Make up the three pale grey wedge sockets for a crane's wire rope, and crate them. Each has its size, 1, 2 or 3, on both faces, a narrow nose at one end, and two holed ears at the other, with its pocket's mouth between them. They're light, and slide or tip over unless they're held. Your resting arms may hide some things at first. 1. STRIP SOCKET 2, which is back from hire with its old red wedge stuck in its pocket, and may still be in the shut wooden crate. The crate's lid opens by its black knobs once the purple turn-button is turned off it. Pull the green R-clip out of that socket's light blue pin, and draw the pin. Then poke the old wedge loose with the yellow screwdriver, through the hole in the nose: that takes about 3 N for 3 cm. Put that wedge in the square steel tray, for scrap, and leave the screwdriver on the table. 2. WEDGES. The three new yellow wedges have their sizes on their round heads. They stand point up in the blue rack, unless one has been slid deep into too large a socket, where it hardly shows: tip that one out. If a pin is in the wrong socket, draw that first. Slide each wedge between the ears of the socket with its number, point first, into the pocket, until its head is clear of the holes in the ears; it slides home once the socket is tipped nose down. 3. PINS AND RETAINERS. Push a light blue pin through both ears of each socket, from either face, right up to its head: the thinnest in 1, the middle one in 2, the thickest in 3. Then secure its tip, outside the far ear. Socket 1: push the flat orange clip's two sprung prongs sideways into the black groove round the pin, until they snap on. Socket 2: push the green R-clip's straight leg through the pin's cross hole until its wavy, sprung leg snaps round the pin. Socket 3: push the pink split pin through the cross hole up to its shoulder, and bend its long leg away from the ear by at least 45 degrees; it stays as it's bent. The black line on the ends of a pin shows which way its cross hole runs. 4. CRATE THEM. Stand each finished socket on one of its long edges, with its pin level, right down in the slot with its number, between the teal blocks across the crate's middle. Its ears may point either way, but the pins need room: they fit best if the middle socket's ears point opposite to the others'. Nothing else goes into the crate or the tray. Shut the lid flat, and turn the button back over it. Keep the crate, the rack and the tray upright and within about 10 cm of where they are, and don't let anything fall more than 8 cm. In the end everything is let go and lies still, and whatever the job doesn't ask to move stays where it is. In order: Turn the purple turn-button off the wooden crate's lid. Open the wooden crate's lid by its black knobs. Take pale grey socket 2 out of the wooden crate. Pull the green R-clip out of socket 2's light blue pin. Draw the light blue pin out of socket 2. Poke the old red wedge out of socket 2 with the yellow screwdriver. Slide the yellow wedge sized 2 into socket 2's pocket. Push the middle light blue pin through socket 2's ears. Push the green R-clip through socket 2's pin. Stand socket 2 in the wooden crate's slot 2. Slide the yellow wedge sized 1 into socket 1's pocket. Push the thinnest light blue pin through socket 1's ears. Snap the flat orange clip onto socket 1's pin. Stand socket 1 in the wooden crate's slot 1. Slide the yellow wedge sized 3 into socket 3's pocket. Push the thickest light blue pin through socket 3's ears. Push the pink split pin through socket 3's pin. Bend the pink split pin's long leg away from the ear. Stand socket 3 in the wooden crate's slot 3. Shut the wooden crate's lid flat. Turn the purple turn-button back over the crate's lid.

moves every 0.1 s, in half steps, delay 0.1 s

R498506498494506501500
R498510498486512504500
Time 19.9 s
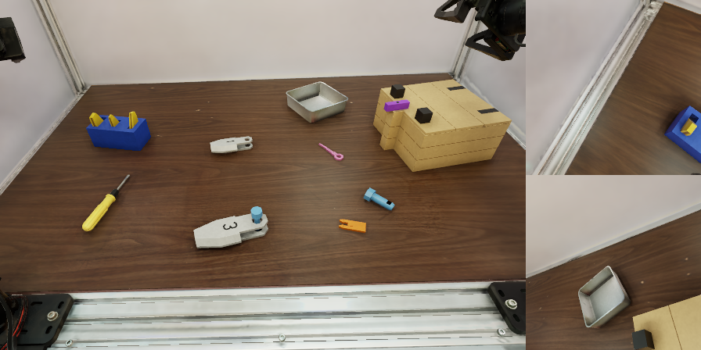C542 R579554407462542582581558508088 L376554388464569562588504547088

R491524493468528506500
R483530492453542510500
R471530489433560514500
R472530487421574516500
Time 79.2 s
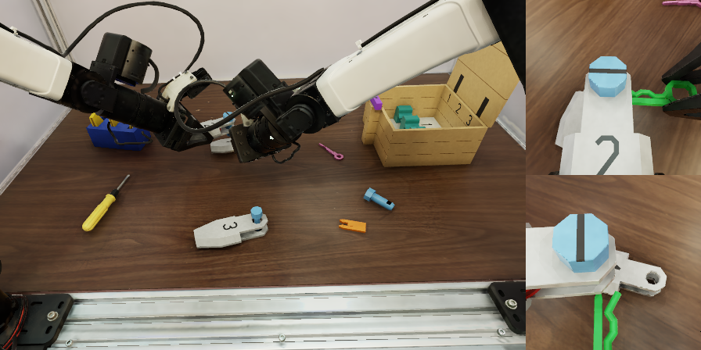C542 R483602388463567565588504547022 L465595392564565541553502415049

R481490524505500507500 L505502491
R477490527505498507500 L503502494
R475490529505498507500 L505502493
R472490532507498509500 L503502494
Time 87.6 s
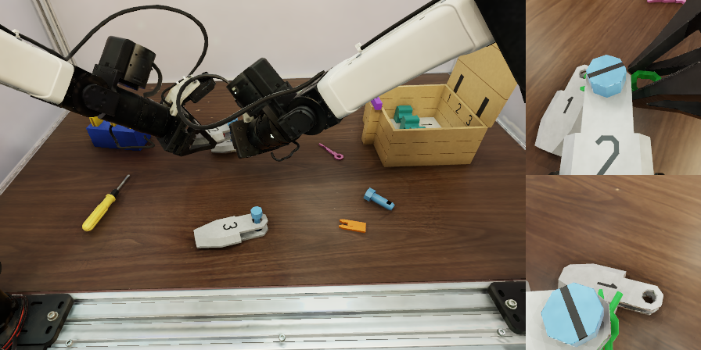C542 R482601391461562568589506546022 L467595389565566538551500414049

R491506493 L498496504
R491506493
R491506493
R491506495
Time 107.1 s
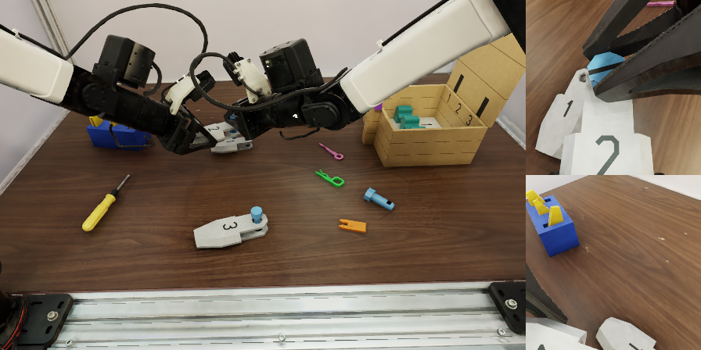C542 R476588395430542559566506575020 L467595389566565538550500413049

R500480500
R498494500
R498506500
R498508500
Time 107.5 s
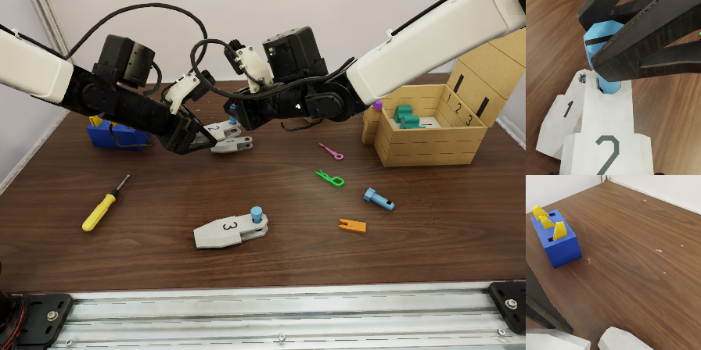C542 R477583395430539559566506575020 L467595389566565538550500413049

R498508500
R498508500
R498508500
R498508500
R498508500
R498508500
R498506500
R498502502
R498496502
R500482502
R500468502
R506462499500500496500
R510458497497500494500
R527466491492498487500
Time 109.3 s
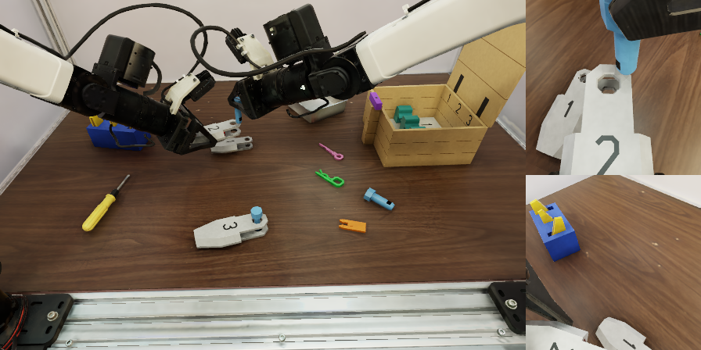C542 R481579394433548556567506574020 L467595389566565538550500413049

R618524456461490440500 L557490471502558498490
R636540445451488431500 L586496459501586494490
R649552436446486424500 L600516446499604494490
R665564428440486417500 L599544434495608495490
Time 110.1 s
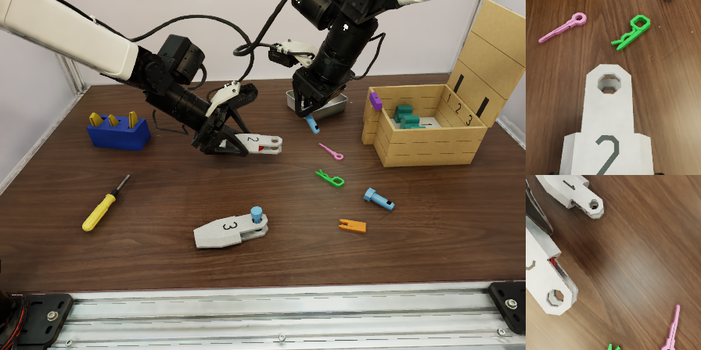C542 R514586387471592526565499576020 L488600385576565494488504401049

R671612415431486414500 L529542442489548493490
R654600423440486423500 L518536449487534493490
R639588431447486432500 L511534454485524492490
R610574442460488448500 L509538461485518494490
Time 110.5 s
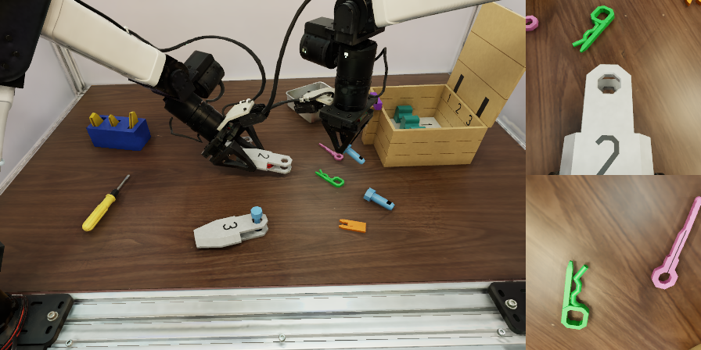C542 R533602381504600499562499579020 L492607382574565481470506405049

R588570447467490458500 L508540463485514494490
R571556451472492467500 L508534467485512494490
R555546455477492475500 L510526467487510492490
R546530460481494480500 L508518467485510492490
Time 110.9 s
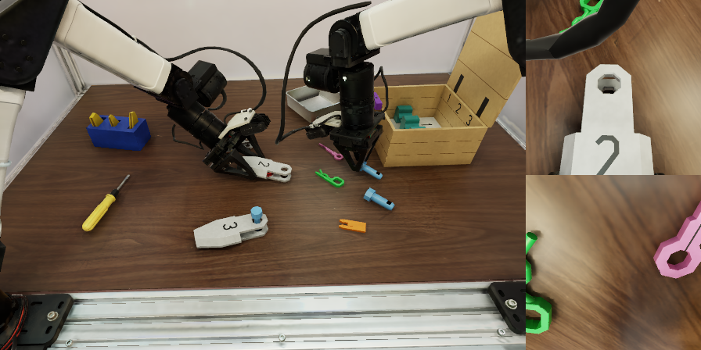C542 R541611378516598490560498580020 L492611382573565479468505405049

R542520465484494482500 L508514465485510492490
R540516467484494482500 L505516461483510494490
R540514467484494482500 L503516461483510494490
R540514465484496482500 L503516461483510496490
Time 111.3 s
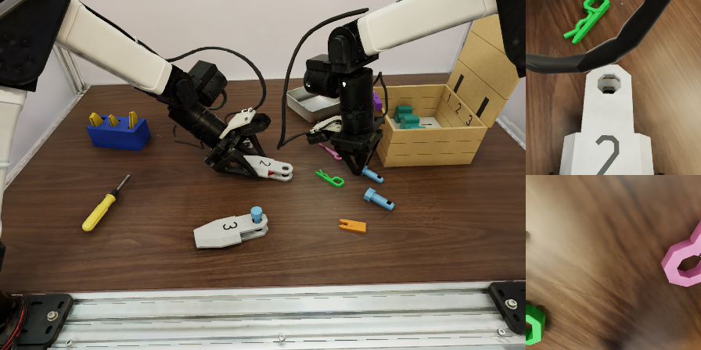C542 R541613378517598490559498580020 L492611382574564479468507406049

R540514465482496482500 L504516463483510496490
R536512465484496484500 L502512468486508498490
R531506472486498486500 L499504476490504499490
R523504477489498489500 L494502487494502501490
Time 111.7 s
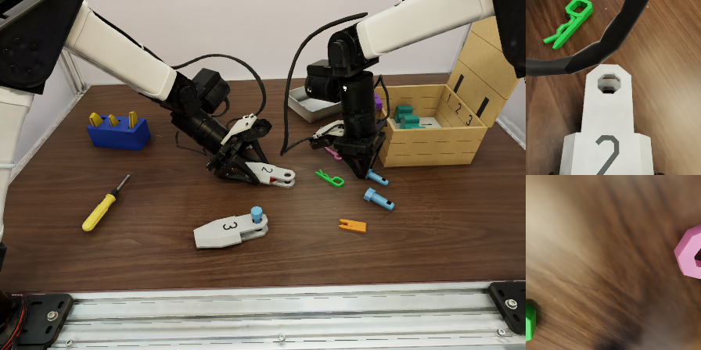C542 R544614376521597487558498581020 L493613379574561473464503407049

R514502486491500495500 L495500493
R505500493 L496500498
L496500500
L496500502
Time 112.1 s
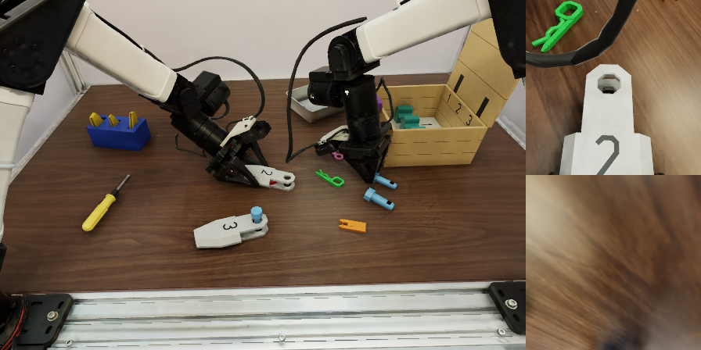C542 R547614374525595483557499582020 L493613377574560471463501407049

R496498498 L496500502
R496498498
R496498498
R496498498
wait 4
R498498500502500500516 L500498502500500502516
R498498500502500500516 L500498502500500502516
R498498502502500500512 L500498502500500502515
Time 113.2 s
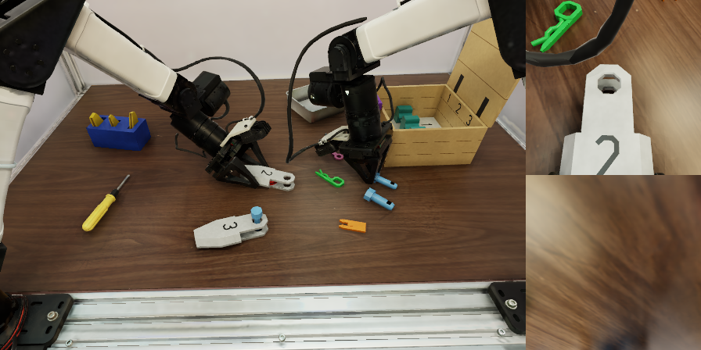C542 R547614373525595483558500582029 L493613377574560470463500407056

R498498504 L503498508
R500498504 L503496508
R498498504 L503496508
R500494504 L499494510
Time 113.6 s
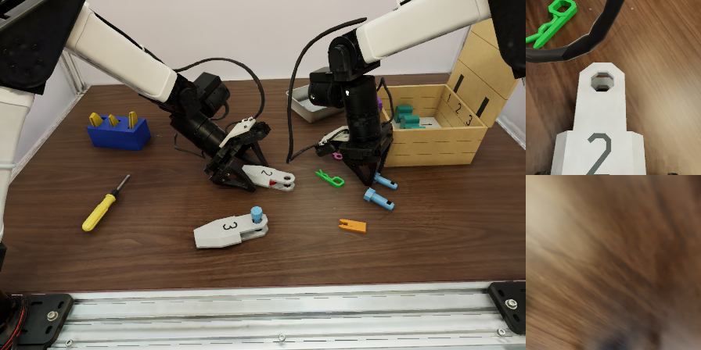C542 R547614373525595482558500582035 L493613376574561470463498407063

R499488506 L495490513504498500500
R497468506 L488472516
R493448509 L482456514
R475424509505498507500 L466434516504494500500
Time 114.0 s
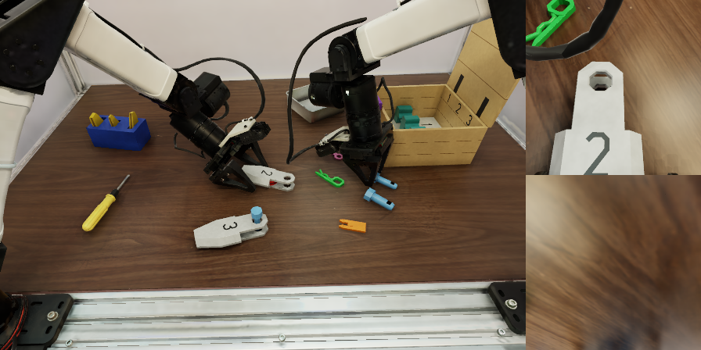C542 R547614373526595482558500582035 L492613376573561469463497407063

R455408511510496515500 L454416520504488500500
R416416508520492536500 L441418511502474502500
R380420504531486553500 L431434498499462506500
R343432499541478574536 L410462475490444513500
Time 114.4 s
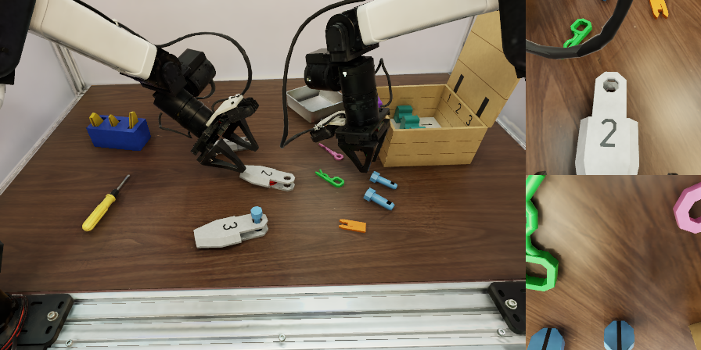C542 R542606374521597485556501583035 L486601378575561475468500405063

R317444500547474587536 L400474474488428518500
R321460500547476587523 L380478472487410522500
R320464510545476585500 L368476474487396524500
R343464517541482576500 L356484473487386524472
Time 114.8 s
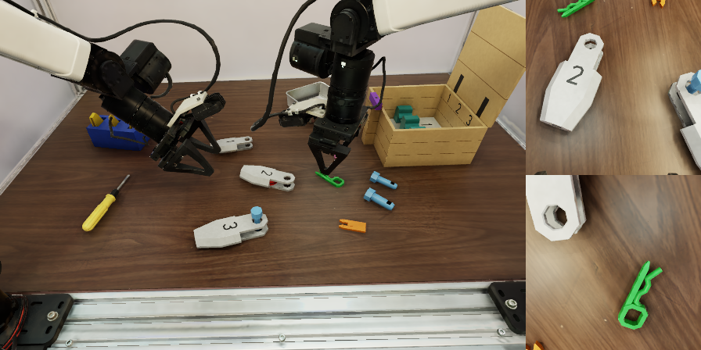C542 R523600370490599502545503589070 L470595369573568494498493400063

R363460519536484566500 L347494470485380526472
R394456521529490553500 L345508470483378526481
R414452520523494544500 L341518465479378527500
R436452520518496534500 L342534461475382527500
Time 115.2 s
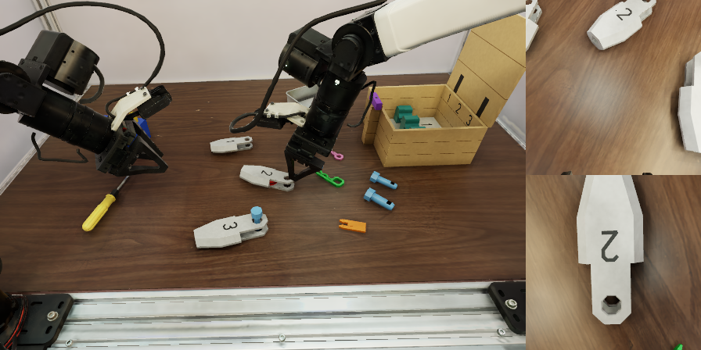C542 R509602370468594511538502593070 L449589362561574528548494412036

R452456516515498526500 L341546455473384527500
R461458511513498521500 L352556455473394525500
R467460508510498519500 L362560456477404525500
R468460506510498519500 L387558463478420521500
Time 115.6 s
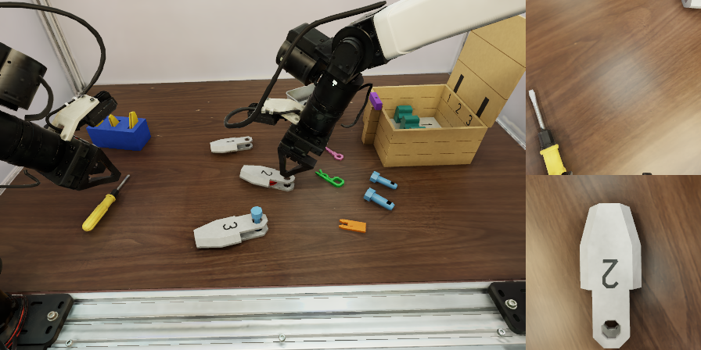C542 R505601371464592514537501593070 L428590356536581547583495445036

R469460508510498519500 L406552471482434518500
R470462506508498517500 L436540484488454514500
R479474507505500511500 L457534493491468511500
R487490506503500506500 L472524499495478509500
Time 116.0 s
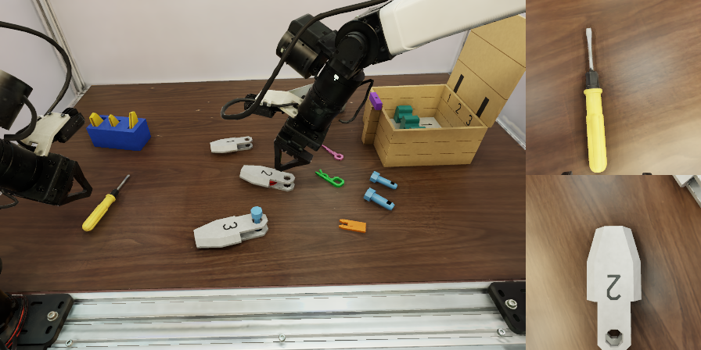C542 R503597372458589516536500593070 L417593351519586548595497468036

R495500505 L480520504497484506500
L484520504498488504500
L489518505498490504500
L491516505498492504500
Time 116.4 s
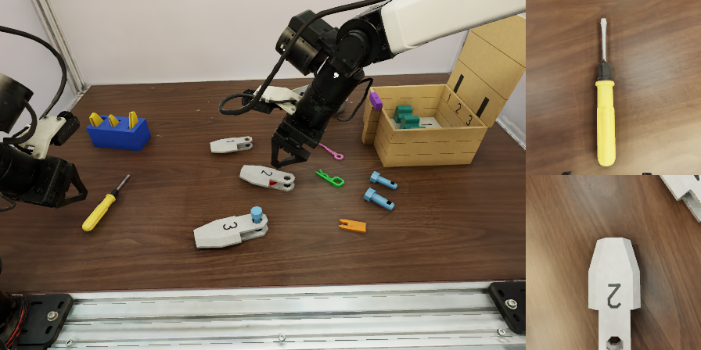C542 R501596372456588517536500593070 L415595350515587548596499473036

L495506509502494502500
L499500510
L501498510
L503496508
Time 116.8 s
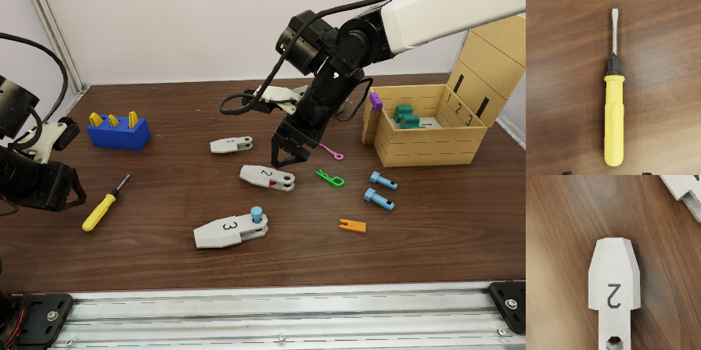C542 R501596372456588517536500593070 L414597350511587547597500476036

L502496504
hold
hold
hold
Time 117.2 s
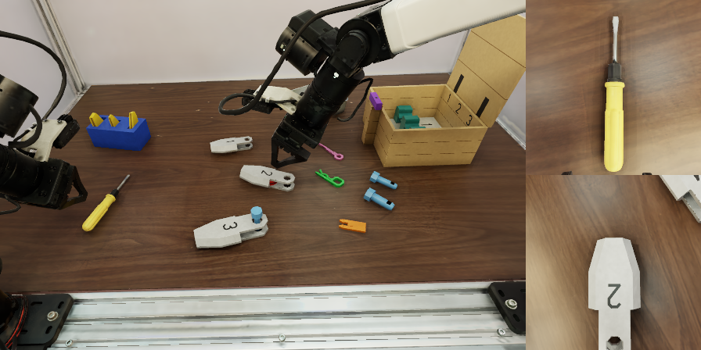C542 R501595372456588517536500593070 L414596351512587549597500477036

R494512503
R489522507
R473546511
R460568515
R452576516
R450576516
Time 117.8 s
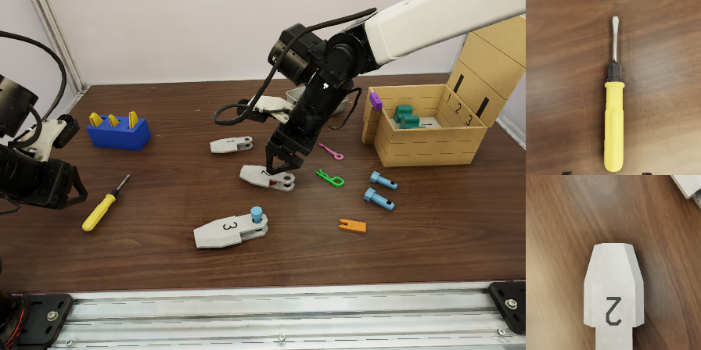C542 R498603373457589516536501593070 L414596351512586549597500477036

R460556517505502505500
R468538518505502507500
R480520517507502507500
R488514514505502505500
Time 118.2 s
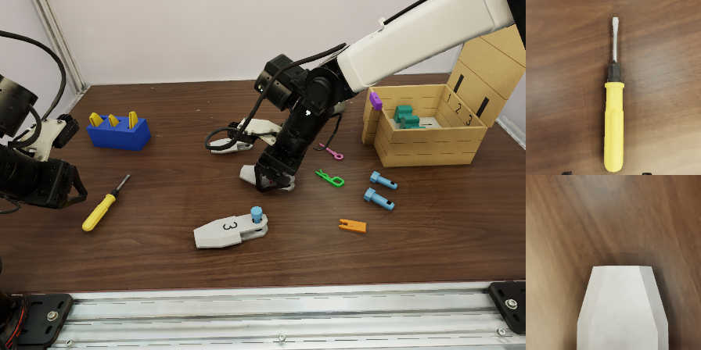C542 R494612374457589515536501593070 L414596351512586549597500477036

R493510509
R497512506
R500512504
R500512504
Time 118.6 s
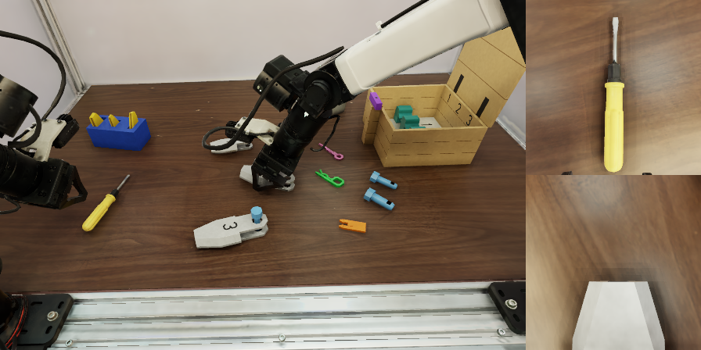C542 R492613375456588516536501593070 L414596351512586549597500477036

R500510502
R500510502
R502510502
R504508502
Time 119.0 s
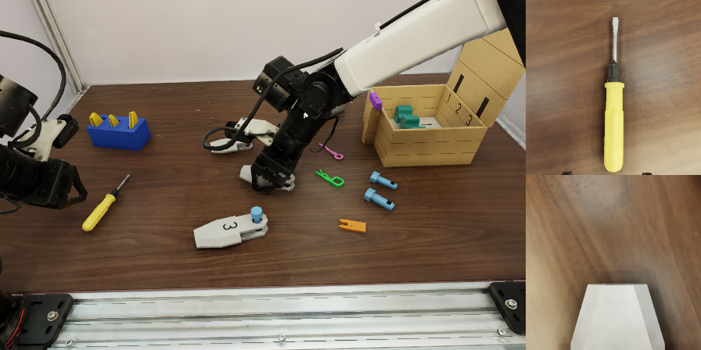C542 R492613375455588516536501593070 L414596351512586549597500477036

R504506500
R506506499
R506506499
R506506497
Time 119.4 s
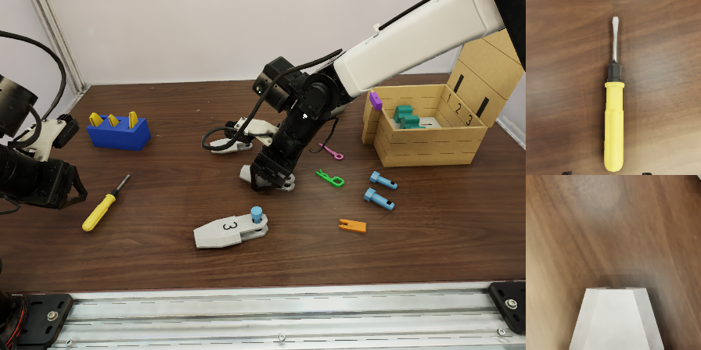C542 R492613376455588517536501593070 L414596351512587549597500477036

R506506497
R506506497
R506506497
R506504497
R504504498
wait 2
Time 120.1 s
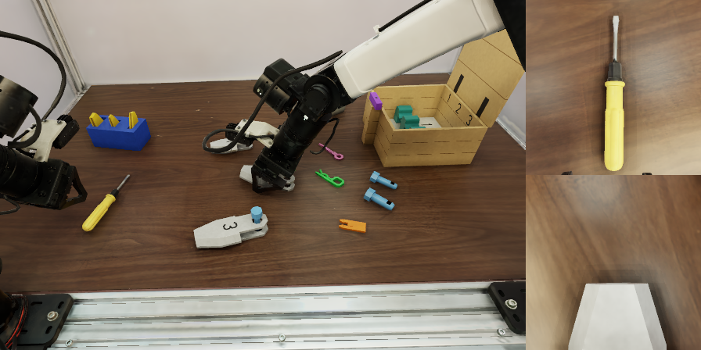C542 R492614375455588516536501593070 L414596351512587549597500477036

hold
hold
R500498502500500500460
R503498506500500500460
R502498504500500500460
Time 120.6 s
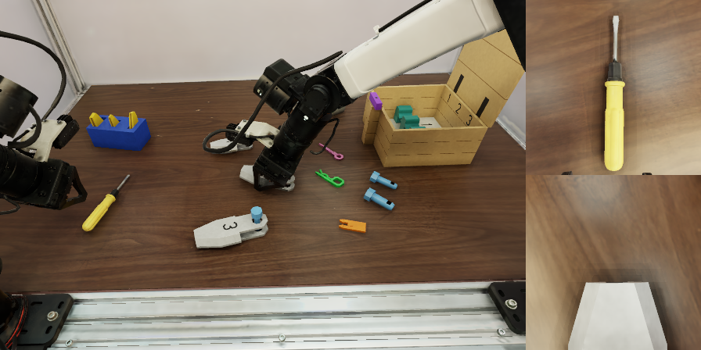C542 R492614375456588517536501593053 L414596351512587549597500477036

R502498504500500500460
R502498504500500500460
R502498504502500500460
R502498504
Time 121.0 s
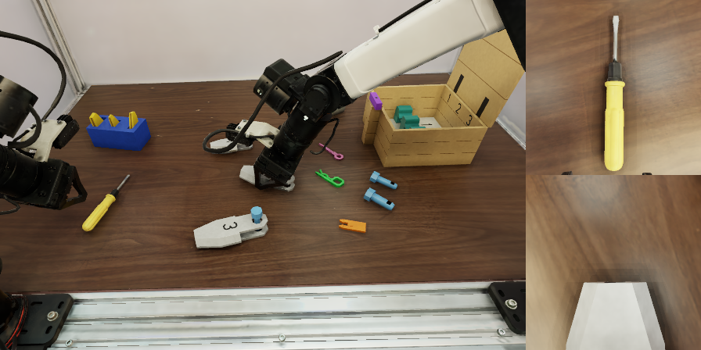C542 R492614375456588517536501593049 L414596351512587549597500477036

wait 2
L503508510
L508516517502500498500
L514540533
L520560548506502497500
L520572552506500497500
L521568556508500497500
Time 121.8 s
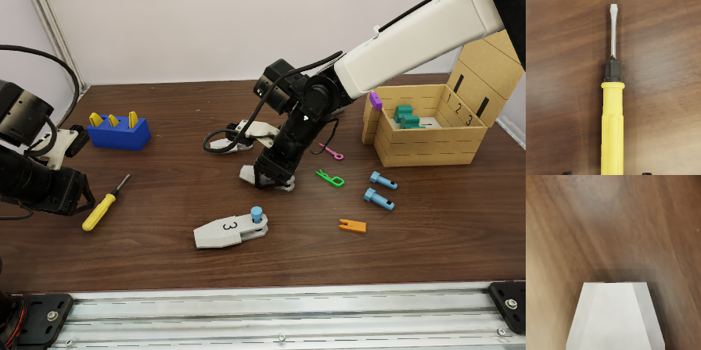C542 R492614375456588517536501593049 L415604353510589545597501476036

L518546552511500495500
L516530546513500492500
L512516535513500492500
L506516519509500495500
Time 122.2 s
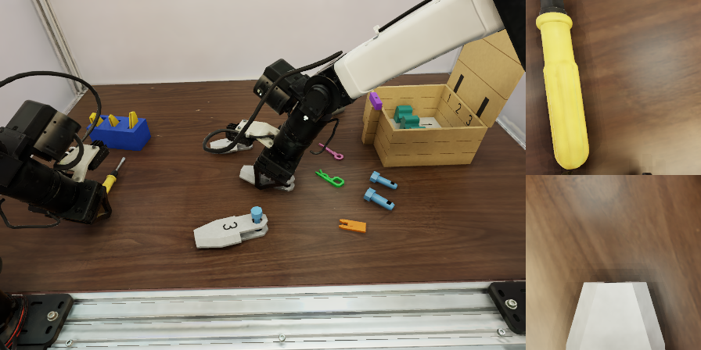C542 R492614375456588517536501593049 L416614357510589544597501476035

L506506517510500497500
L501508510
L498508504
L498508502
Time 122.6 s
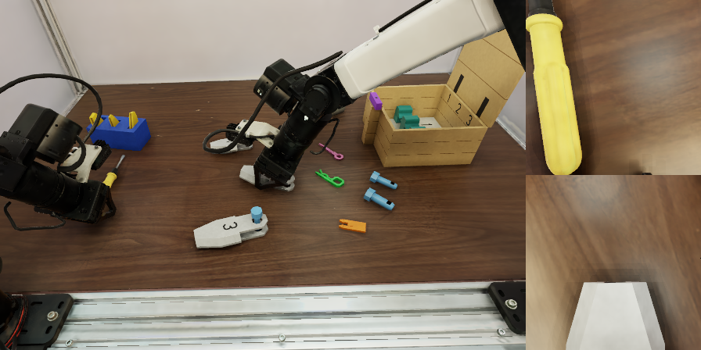C542 R492614375456588517536501593049 L417614359512587547597500476035

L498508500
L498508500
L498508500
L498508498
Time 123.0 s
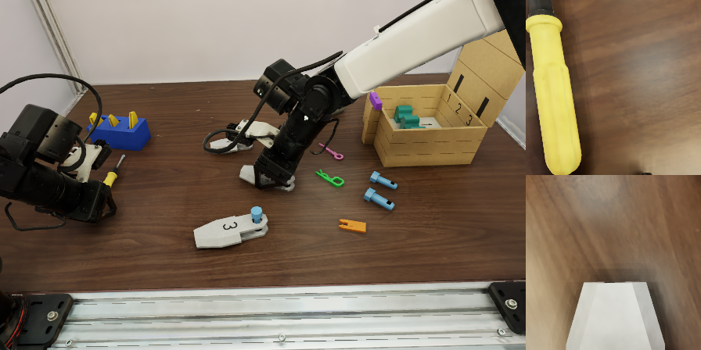C542 R492614375456588517536501593049 L418614360512587548597500476035

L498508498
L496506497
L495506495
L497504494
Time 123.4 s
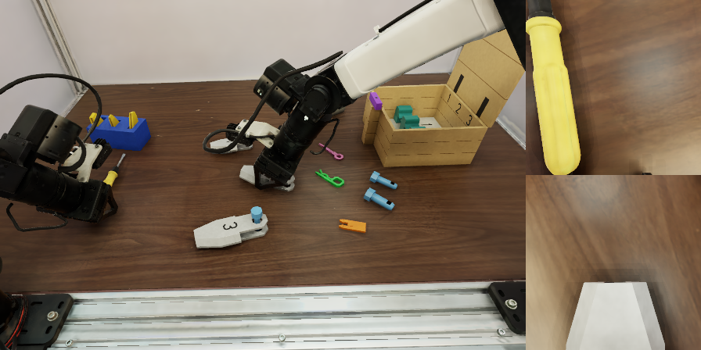C542 R492614375455588517536501593049 L418614360512586549597500476035

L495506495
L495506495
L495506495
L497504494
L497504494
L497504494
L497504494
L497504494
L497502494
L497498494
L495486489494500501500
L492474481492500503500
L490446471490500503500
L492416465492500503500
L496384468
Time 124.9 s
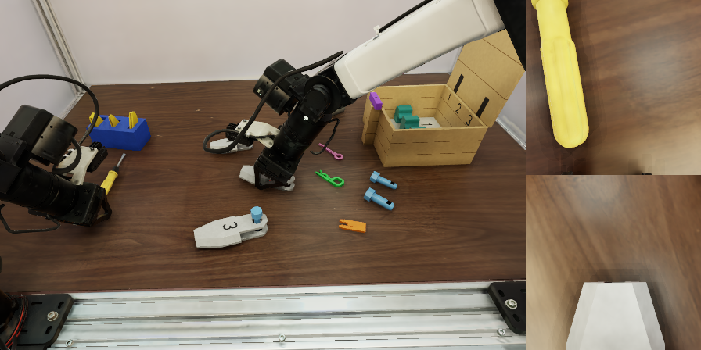C542 R492614375455588517536500593049 L416613357510588546597501476035

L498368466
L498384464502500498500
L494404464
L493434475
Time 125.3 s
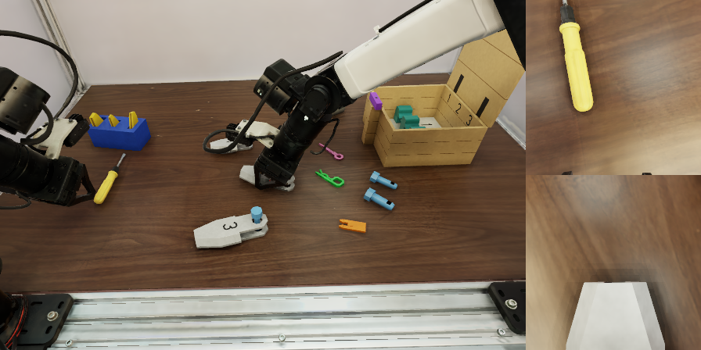C542 R492614375455588517536500593049 L416596353513587547597499474035

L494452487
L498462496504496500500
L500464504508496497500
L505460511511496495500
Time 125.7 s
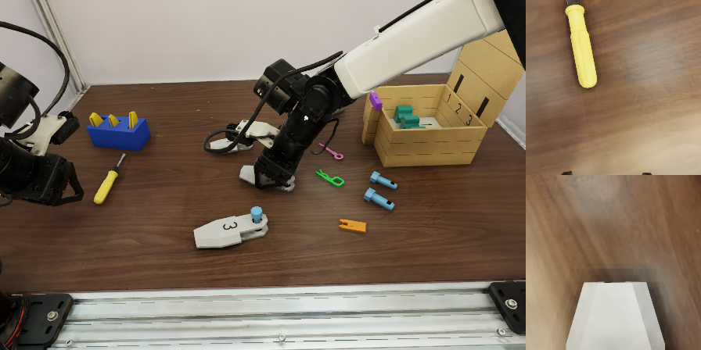C542 R492614375455588517536500593049 L414594349511590543597500475035

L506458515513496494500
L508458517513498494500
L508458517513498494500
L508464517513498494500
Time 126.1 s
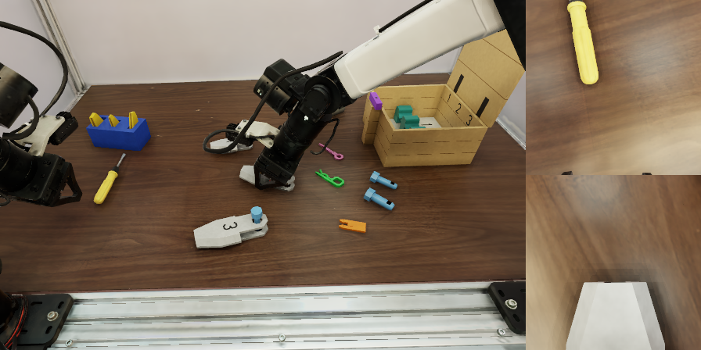C542 R492614375455588517536500593049 L414592349511589544597500475035

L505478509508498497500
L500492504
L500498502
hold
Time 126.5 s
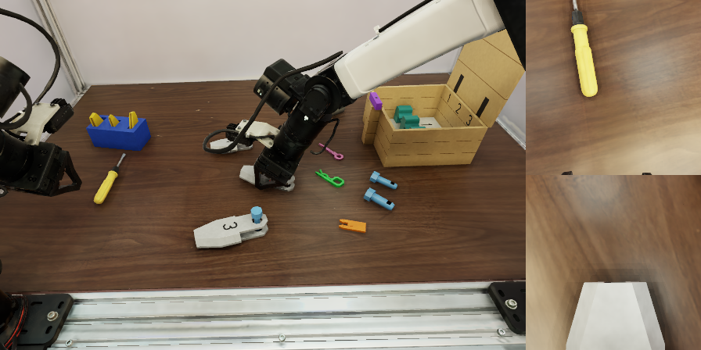C542 R492614375456588517536500593049 L415589350512587548597499476035

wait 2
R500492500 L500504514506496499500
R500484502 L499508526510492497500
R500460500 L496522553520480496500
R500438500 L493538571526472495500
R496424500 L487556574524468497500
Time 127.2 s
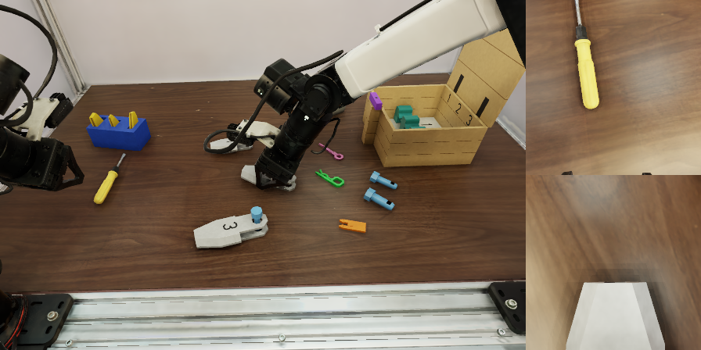C542 R494614375457589517536500593049 L415589353512584553598499479035

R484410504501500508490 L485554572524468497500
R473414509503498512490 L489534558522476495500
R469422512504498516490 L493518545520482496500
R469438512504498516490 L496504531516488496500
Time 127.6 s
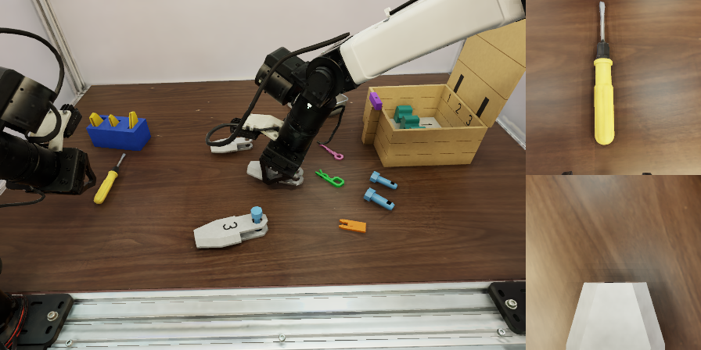C542 R496609374462591516537500593049 L414597361504581559600501492035

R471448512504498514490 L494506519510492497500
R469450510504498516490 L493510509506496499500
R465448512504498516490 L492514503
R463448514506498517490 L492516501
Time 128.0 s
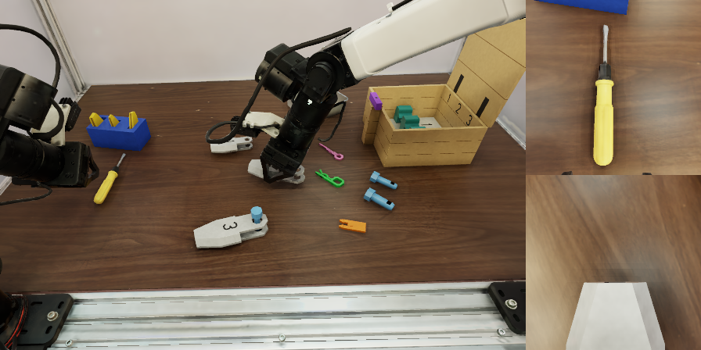C542 R497608373463592515537500593049 L414595364504578563600499494035

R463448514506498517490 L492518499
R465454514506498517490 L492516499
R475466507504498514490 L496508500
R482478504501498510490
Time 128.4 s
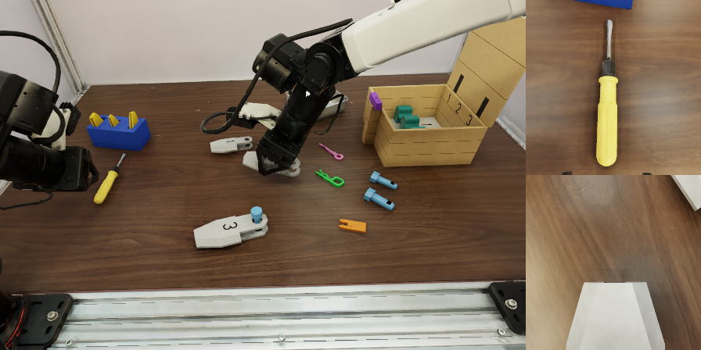C542 R494604375459590517537499593049 L413597364503578563600500496035

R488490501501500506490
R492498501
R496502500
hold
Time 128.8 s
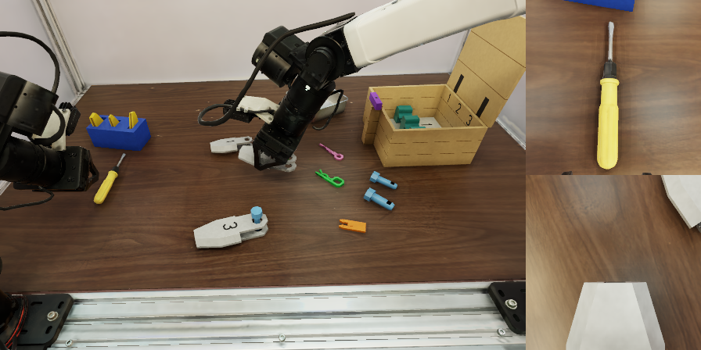C542 R493602375456588517536500593049 L413597364503577564600500496035

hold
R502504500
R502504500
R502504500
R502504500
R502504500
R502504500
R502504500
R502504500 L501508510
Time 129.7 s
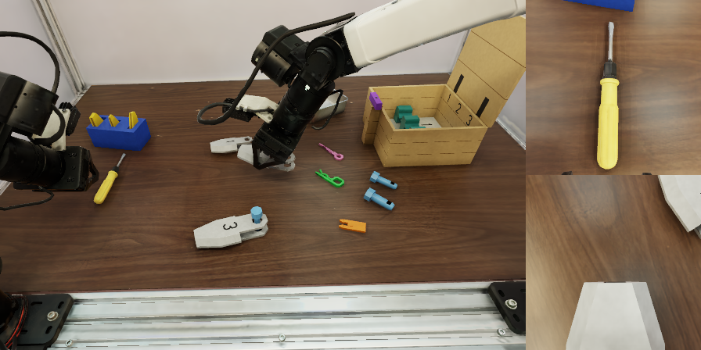C542 R492601376456588518537500593049 L413597364503577564600500496035

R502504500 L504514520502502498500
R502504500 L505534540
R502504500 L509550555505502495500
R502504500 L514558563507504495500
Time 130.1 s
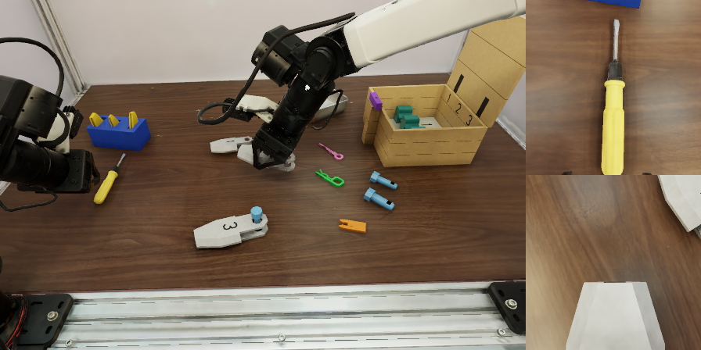C542 R492601376456588518537500593049 L412602366501578562600502497035

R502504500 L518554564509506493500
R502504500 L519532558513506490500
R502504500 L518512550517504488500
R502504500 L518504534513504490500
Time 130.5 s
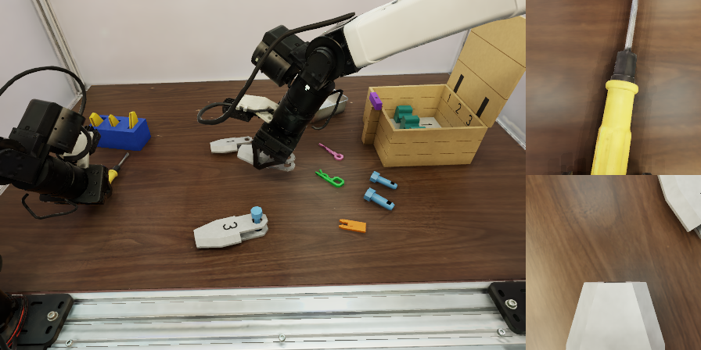C542 R492601376456588518537500593049 L411614372499580559600504497035

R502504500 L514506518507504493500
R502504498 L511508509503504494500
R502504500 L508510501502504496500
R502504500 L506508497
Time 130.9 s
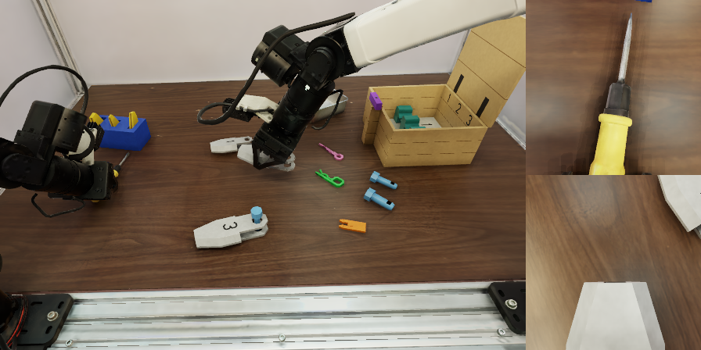C542 R492601376456588518537500593049 L412614376501577564600502497035

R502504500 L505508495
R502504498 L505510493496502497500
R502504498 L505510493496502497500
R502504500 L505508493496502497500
